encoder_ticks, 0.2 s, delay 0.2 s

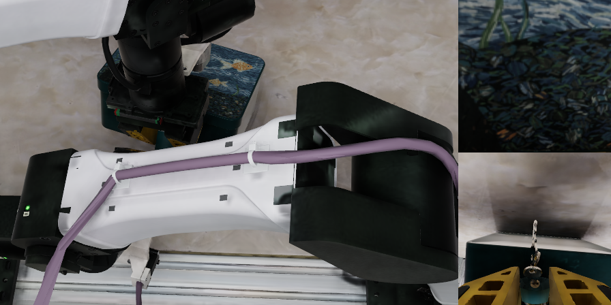R joints 88 120 88 -71 41 -77, 128 36 82, 66 -20 -73, 21 97 -8, 20. L joints -56 104 79 -70 10 -42, 155 33 93, -19 -2 -98, -21 -98 6, 23. Camera -104 -49 709, 37 1 -93, 4 -100 0
3045,3414,3048,1243,2518,1170,20,1416,3236,2952,1249,2162,1573,23

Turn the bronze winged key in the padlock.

3048,3418,3051,1246,2508,1173,20,1416,3239,2957,1246,2159,1577,0
